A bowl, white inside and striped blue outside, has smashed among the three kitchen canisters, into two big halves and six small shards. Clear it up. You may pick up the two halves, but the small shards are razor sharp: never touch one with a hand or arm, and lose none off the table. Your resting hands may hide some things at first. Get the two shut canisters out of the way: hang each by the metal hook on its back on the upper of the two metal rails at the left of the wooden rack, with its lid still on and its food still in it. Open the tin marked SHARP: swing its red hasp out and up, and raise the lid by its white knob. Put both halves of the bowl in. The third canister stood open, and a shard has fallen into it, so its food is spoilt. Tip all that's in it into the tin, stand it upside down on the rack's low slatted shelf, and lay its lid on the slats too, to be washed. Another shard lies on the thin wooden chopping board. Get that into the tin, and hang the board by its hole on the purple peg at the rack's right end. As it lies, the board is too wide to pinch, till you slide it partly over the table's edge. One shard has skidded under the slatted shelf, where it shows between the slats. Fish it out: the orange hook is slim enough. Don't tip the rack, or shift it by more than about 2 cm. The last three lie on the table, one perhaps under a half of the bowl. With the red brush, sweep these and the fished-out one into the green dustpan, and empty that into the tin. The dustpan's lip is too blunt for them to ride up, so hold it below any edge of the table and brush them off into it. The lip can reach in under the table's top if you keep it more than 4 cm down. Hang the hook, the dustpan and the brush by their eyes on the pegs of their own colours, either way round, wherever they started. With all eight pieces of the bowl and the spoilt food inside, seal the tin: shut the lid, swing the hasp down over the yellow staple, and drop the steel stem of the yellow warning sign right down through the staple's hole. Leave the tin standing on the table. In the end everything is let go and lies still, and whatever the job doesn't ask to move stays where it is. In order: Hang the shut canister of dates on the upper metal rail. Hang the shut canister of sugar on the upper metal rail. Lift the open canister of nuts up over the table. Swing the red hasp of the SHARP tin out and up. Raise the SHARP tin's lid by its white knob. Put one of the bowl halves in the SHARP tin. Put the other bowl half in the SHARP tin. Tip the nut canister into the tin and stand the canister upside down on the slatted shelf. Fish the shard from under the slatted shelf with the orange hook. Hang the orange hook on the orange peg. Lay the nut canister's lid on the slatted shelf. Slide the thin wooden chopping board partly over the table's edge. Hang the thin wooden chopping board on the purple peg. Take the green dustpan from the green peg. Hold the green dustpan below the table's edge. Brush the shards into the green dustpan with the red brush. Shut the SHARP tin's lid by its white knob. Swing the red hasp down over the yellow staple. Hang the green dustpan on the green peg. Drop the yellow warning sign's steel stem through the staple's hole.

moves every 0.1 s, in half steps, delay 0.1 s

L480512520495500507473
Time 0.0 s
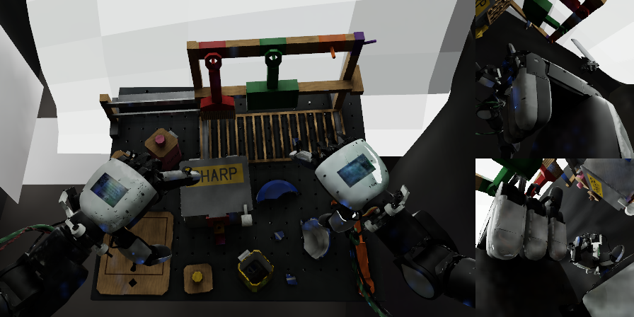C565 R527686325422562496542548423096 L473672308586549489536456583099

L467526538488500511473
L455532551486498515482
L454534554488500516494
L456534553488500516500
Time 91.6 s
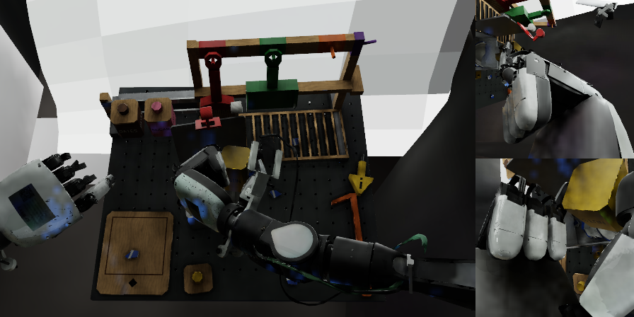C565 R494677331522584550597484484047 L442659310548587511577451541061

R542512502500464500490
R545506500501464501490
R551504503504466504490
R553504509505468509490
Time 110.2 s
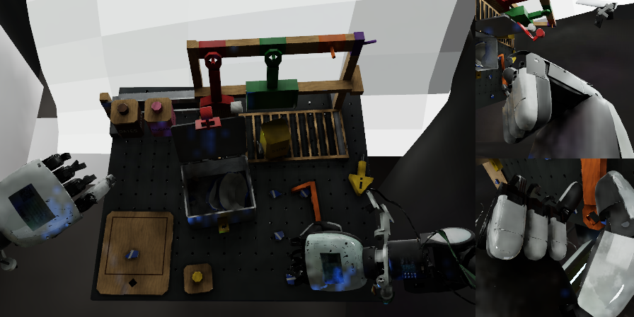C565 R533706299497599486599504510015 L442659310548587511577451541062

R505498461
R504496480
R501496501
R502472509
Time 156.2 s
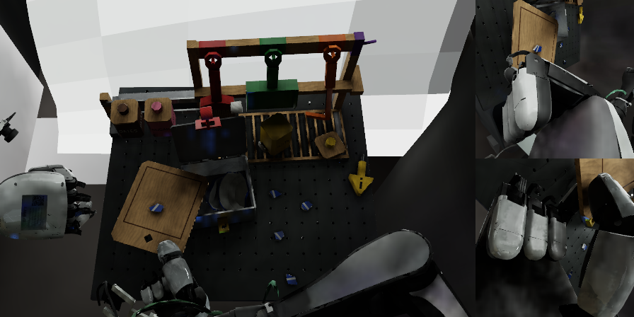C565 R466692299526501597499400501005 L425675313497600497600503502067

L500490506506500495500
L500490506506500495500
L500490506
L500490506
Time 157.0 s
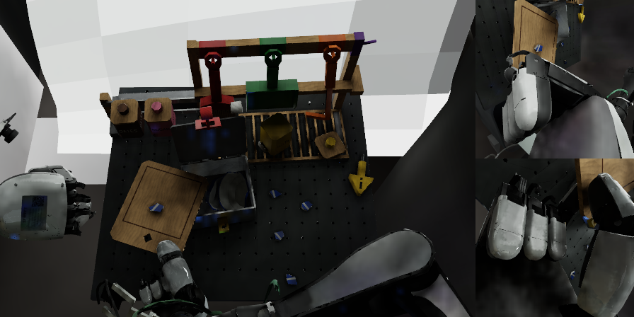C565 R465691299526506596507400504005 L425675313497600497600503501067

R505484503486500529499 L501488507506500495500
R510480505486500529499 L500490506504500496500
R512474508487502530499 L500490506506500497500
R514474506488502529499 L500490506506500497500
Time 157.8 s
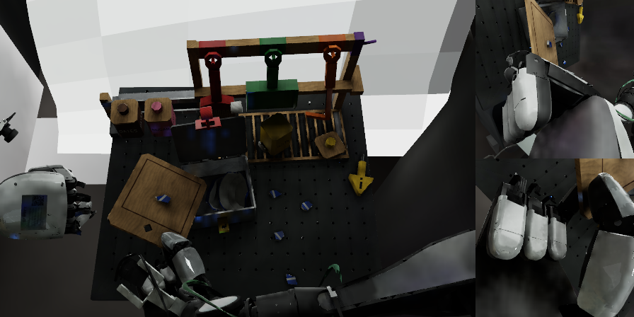C565 R468684300520530593542411519005 L425675313497600497600503502067

R508486503493500517499 L500490506506500497500
R508488503495500515499 L501488507506500495500
R510488505494500514499 L503488506506502495500
R511488503492500515499 L500490506504500496500
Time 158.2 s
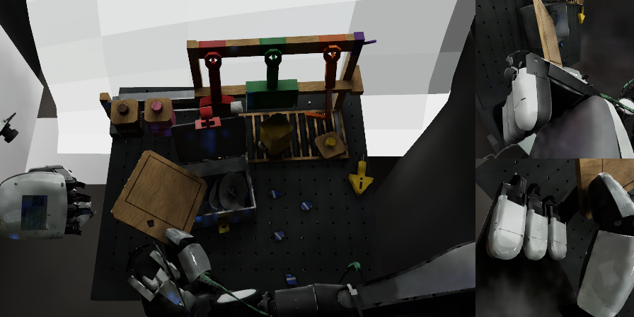C565 R469682301516536592551417523005 L425675313497600497600503501067

R511488503493502517499 L500490506506500497500
R508492503497500511499 L500490508507500496500
R504496502 L501490507506500495500
L501490507504500496500
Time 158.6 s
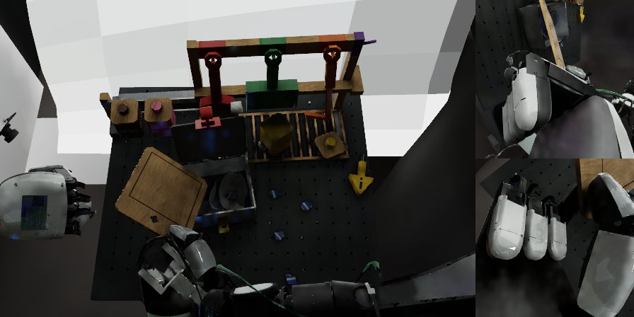C565 R470680301514540591557422525005 L425675313498600497600502501067

L500490506
L500490506506500497500
L501488507506500495500
L500488506506500495500
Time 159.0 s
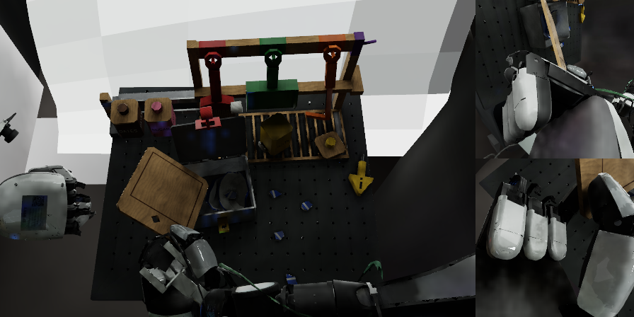C565 R470680301514540591557422526005 L425675313497600497600503501067

L500490506504500496500
L500490506506500497500
L501490507507500496500
L501490507506500495500
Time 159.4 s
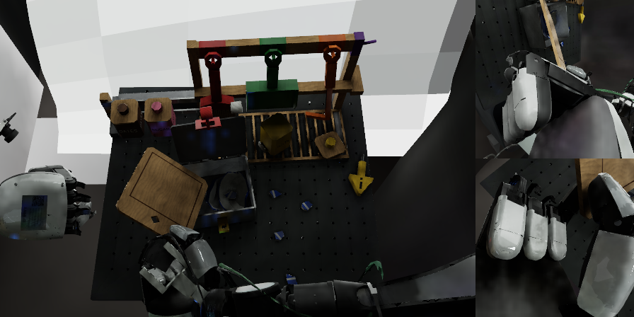C565 R470680301514540591557422526005 L425675313497600497600503501067

L501490507504500496500
L500490506
L500490506506500497500
L500488506506500495500
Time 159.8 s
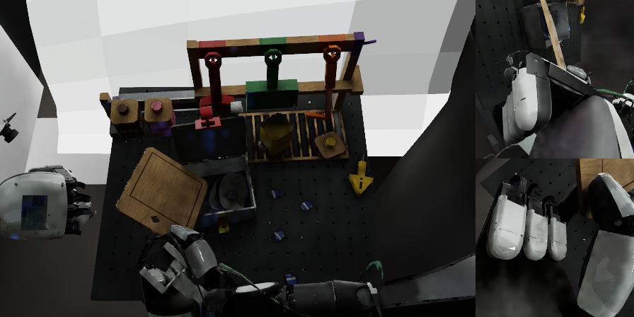C565 R470680301514540591557422526005 L425675313497600497600503502067

L500488506506500495500
R511490474 L500490506504500496500
R523480447 L501490507506500497500
R520478442 L501490507507502496500
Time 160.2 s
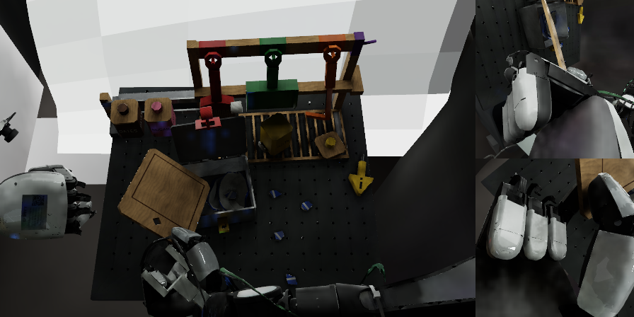C565 R472678297515540590558422525005 L425675313497600497600503502067

R535476458500500503499 L500490506506500495500
R554472470497504505499 L500490506504500496500
R561474481495508507499 L500490506
R567472494494510511499 L501490507506500497500
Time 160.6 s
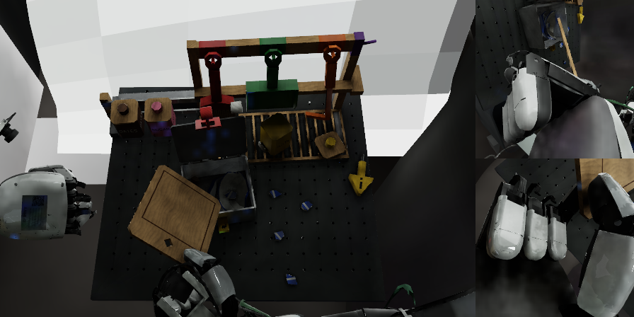C565 R480673290514543589560425527005 L425676313496600497600504501067

R571468504495512515499 L501488507506500495500
R579464510495516518499 L500488506506500495500
R587454513497522524499 L500490506506500495500
R596444514498528528499 L500490506504500496500
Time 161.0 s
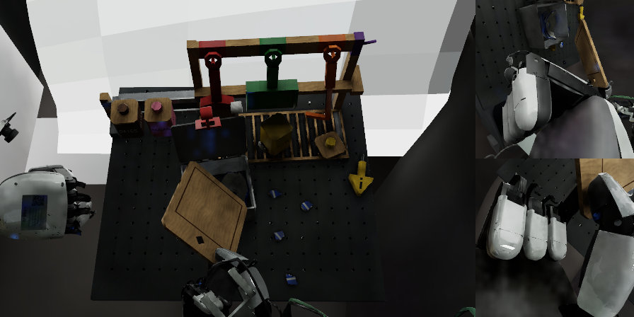C565 R492666289514548586572435525005 L425675313497600497600503501067

R591442518503530530499 L500490506
R586444525504532529499 L498490507506500497500
R580450533506530527499 L501488507507500496500
R577454538506530527499 L501490507507500496500
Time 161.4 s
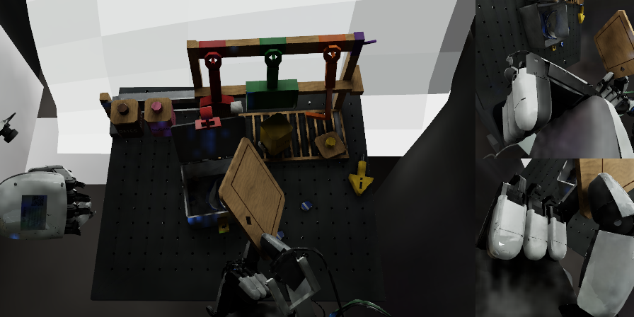C565 R507655293519550584587451509005 L425675313497600496600503502067

R574462544507526526499 L501490507506500495500
R570468545507524523499 L500490506504500496500
R557476540505520517499 L500490506
R558482544505516517499 L500490506506500497500
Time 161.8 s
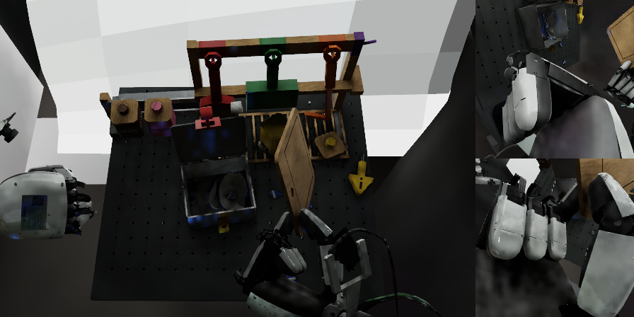C565 R519649300523551583594466495005 L425675313497600497600503502067

R560484549503514521499 L501488507506500495500
R564484553503514521499 L501488507506500495500
R568488555503510519499 L500490506504500496500
R566490553502504520499 L500490506506500497500
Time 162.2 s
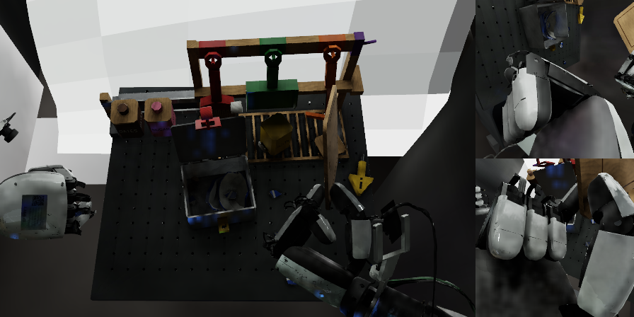C565 R529645309520554581598483487005 L425675313497600497600503502067

R566492553502502517499 L500490506507500496500
R569500553498496515499 L501490507506500495500
R571510552491488514499 L503490506504500496500
R561508542494490508499 L500490506
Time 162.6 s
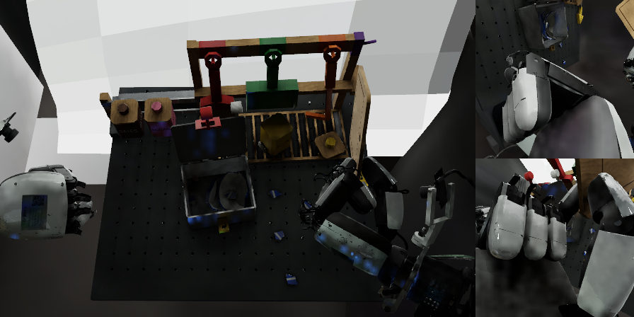C565 R540646317508561579600496493005 L425675313497600497600503502067

R561518542490490504499 L500490506506502497500
R557532540481484503499 L501488507506500495500
R549528537486484499499 L501488507506500495500
R550530544485490498499 L500490506504500496500
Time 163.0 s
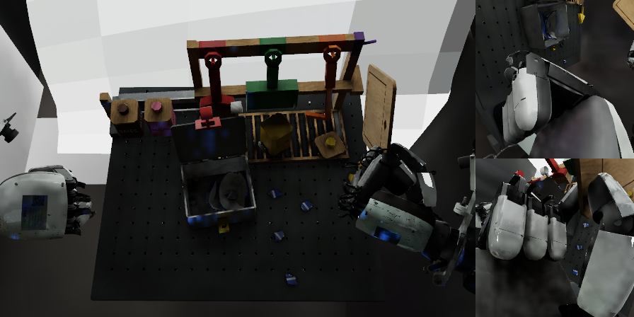C565 R550651324500569573600498502005 L425675313497600497600503502067

R547536549482490498499 L500490506506500497500
R548536554483490496499 L498490507507500496500
R541538560482494495499 L500490506506500495500
R533536567482496495499 L500490506504500496500
